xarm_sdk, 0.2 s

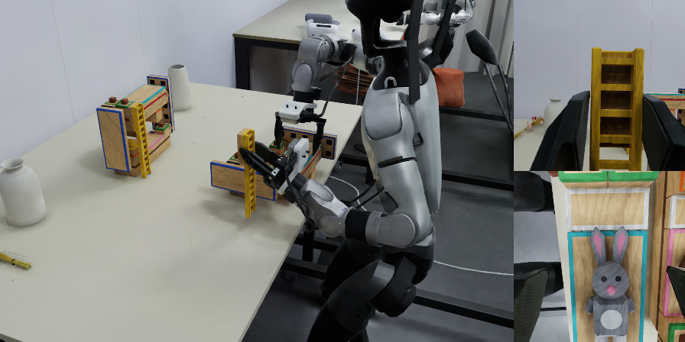R 205 -13 106, 1 33 -94, 100 -7 -1, 80. L 250 179 191, 87 -5 49, -6 -100 1, 31. Camera -87 1000 638, 31 -81 -49, -93 -36 0
right.set_servo_cartesian([205.4, -12.7, 106.4, -179.5, -19.5, 86.1])
right.set_gripper_position(833)
left.set_servo_cartesian([249.5, 178.7, 190.9, 1.4, -60.6, 175.3])
left.set_gripper_position(327)

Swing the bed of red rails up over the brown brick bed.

right.set_servo_cartesian([205.2, -10.1, 93.7, -179.4, -19.6, 86.2])
right.set_gripper_position(845)
left.set_gripper_position(0)
